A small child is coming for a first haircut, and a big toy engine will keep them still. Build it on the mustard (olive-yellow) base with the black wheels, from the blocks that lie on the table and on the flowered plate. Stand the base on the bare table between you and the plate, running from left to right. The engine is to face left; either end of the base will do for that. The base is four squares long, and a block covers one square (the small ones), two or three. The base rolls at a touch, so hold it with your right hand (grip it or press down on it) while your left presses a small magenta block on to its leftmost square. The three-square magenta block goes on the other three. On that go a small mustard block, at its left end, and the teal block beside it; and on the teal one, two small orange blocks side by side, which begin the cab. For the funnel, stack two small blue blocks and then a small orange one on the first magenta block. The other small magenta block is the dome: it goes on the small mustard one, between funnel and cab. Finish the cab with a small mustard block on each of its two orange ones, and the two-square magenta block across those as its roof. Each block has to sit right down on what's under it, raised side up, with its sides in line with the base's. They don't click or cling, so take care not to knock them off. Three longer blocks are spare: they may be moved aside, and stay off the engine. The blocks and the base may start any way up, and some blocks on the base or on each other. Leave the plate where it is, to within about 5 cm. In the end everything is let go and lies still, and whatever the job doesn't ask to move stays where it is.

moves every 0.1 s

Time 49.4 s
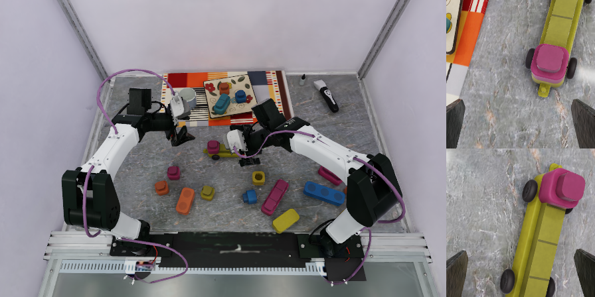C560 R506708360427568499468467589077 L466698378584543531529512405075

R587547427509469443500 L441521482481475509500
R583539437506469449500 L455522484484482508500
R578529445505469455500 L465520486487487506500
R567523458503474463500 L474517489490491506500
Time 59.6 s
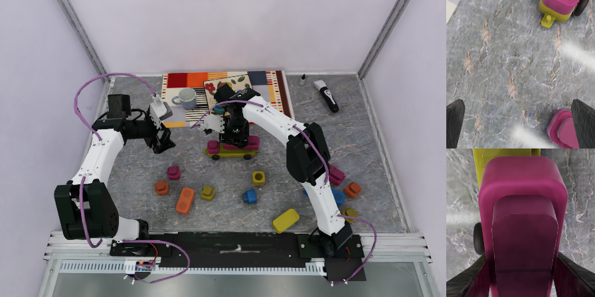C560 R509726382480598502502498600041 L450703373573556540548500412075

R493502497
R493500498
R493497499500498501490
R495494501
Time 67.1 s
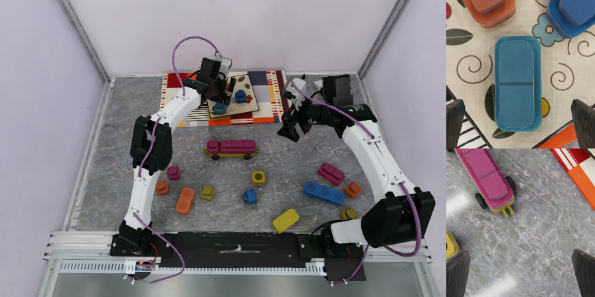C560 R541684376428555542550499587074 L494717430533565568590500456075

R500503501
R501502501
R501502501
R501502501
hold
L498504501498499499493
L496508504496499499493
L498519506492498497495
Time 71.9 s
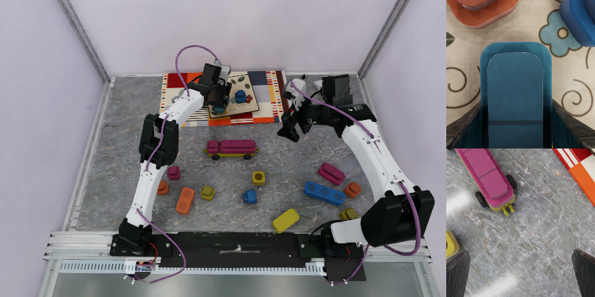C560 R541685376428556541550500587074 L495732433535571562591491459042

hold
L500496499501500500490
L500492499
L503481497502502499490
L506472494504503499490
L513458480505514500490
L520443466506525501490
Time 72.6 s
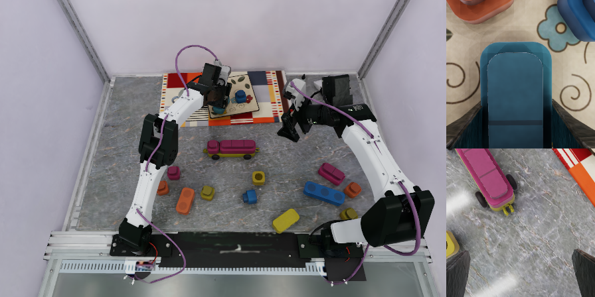C560 R541685376428556541550500587074 L495730431537571560589491456042

L526434444507540502490
L535433426509551502490
L540445410510559502490
L541459402510564501490
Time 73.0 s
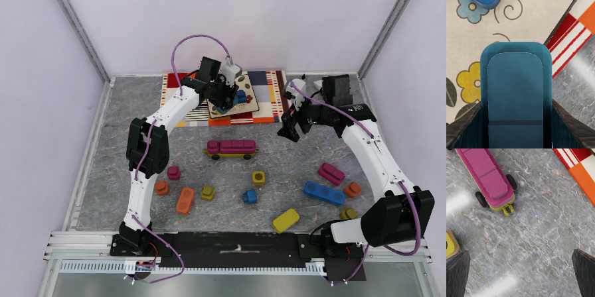C560 R541685376428556541550500587074 L501711413558568545564496423042

L535475403510561499490
L529484406509556497490
L522498418508546496490
L520505429507538496490
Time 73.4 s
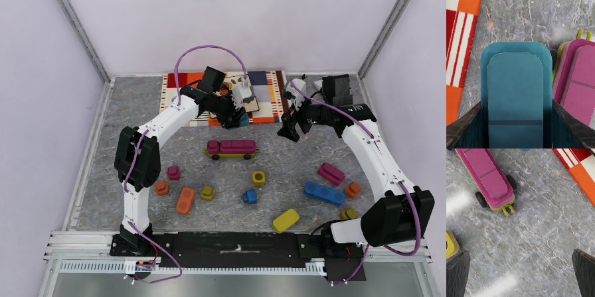C560 R541685376428556541550500587074 L507708392573565519525501403042

L517514450505527496490
L515520468504518496490
L512517483503512496490
L509513490503508496490
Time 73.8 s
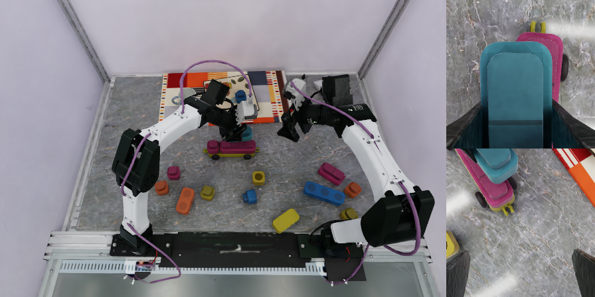C560 R541685376428556542550500587074 L510714381576565506506502400042

L509508492503506496490
L508510491501506497490
L506509489500506498490
L506507489500505498490
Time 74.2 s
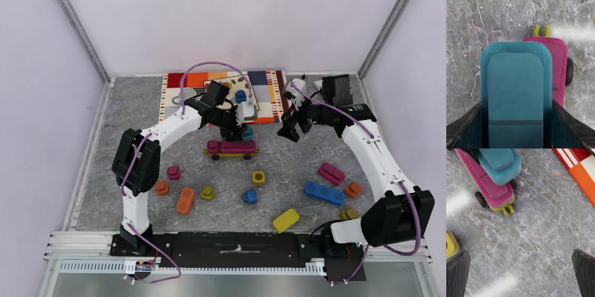C560 R541685376428556542550500587074 L510715382577563507506504400042

L506507489500505498490
L506507489500505499490
L505507488499505499490
L505506488499505499490
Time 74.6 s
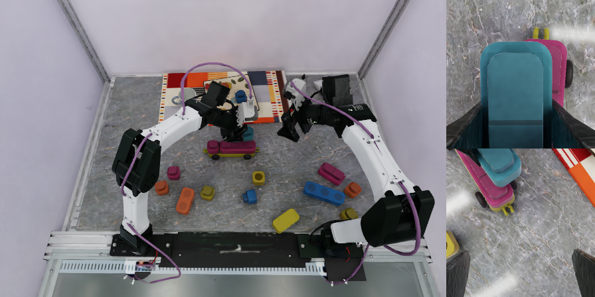C560 R541685376428556542550500587074 L511715381577563506505504400042

L504506490499505499490
L502503493500503499490
L501500498
hold
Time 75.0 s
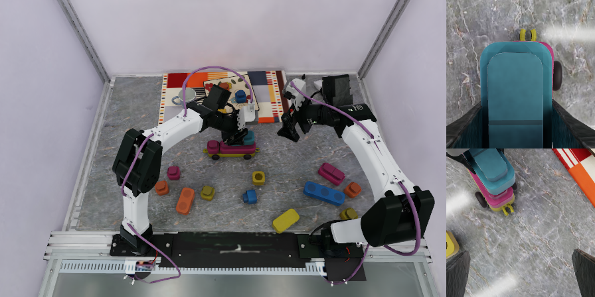C560 R541685376428556542550500587074 L512717379578563503501503400042

L500497500
L500497501
L500497500
L500498500
L500498500
L500498500
L500498500
L500498500
L501500498500500500490
L502502497500501500490
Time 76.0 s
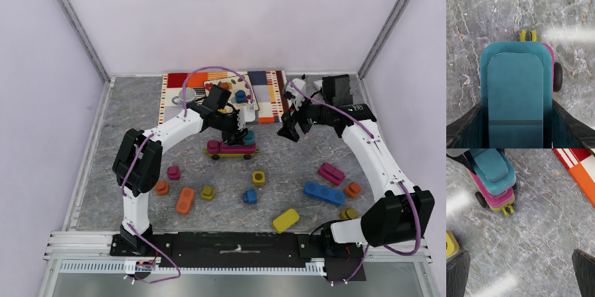C560 R541685376428556542550500587074 L512717379578562503501504400042

L502503496
L503503495500502501490
L504503495
L503502496
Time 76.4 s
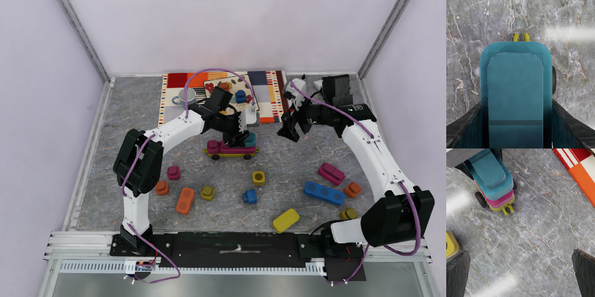C560 R541685376428556542550500587074 L513718378578563502500503400042

L502502498
L500502500
L499502501
L498502501
L498502502
L499502501
L499501502
L499501501
L499501501
L499501501
L499501501
L499501501
L499503502
L499505502499500501490
L499507502
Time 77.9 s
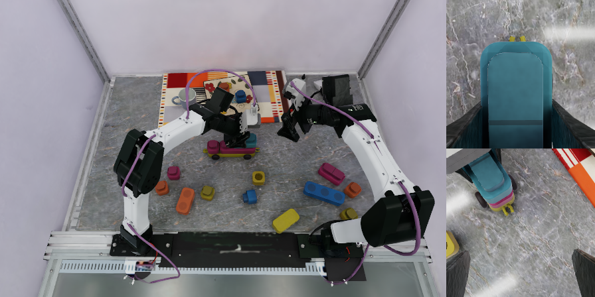C560 R541685376428556542550500587074 L513718377578563501498503400042

L499509502
L499511502498499501490
L499514502497499502490
L499516501497499502490
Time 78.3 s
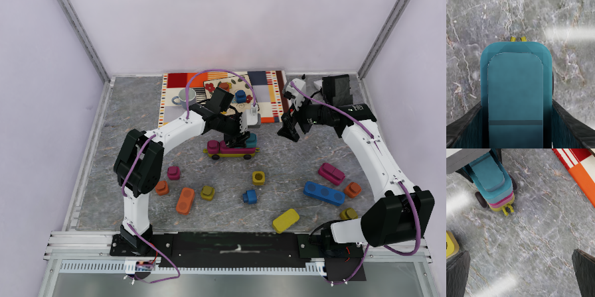C560 R541685376428556542550500587074 L514718377578563501498504400042

L499518501496499502490
L499520501496499503490
L499521501495499503490
L499520501496499503490
L499516501496499502490
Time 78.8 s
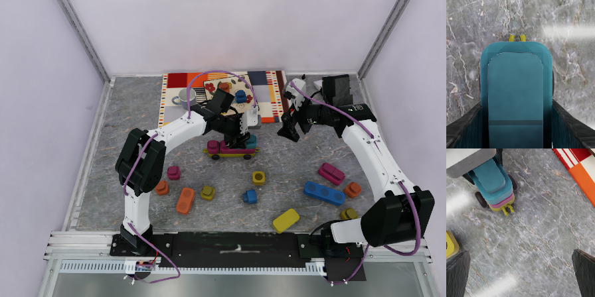C560 R541685376428556542550500587074 L514720377577563500498503400042

L499513501497499502490
L499512501497499502490
L499512501497499502490
L499511501497499501490
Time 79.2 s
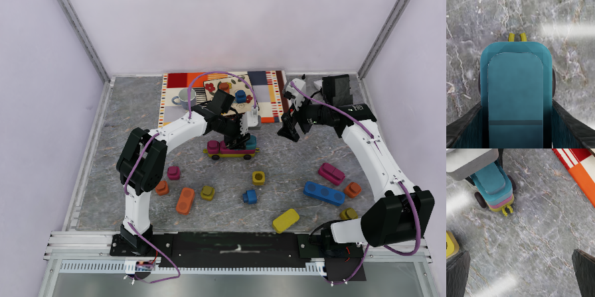C560 R541685376428556542550500587074 L513722377577564499498501400042

L499507501
L499503501
L500504500
L500503499
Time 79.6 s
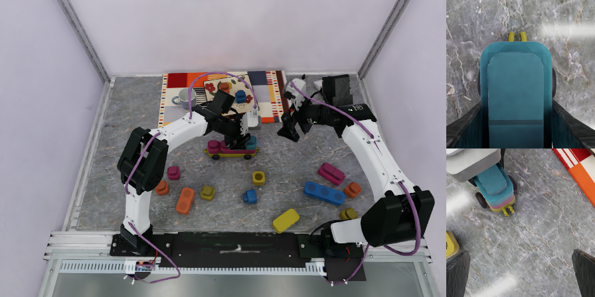C560 R541685376428556542550500587074 L514722377577564500498502400042

L500503498
L499503498
L499503498
L499503498
L499503498
L499503498
L499503498
L499503498
L499503498
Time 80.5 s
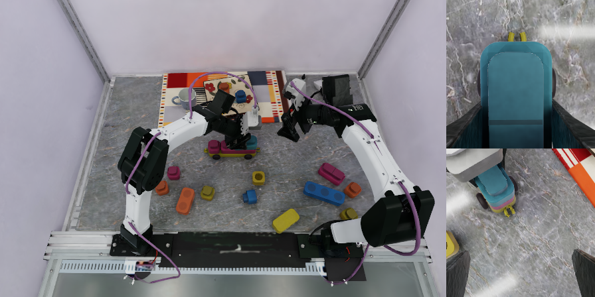C560 R541685376428556542550500587074 L514722377577563499498501400042

R498496496498500500500 L498503498499500501534
R496492492497501499500 L498503498499500502534
R494495477489507497500 L498502499500500501529
R493502463482513496500 L500492501
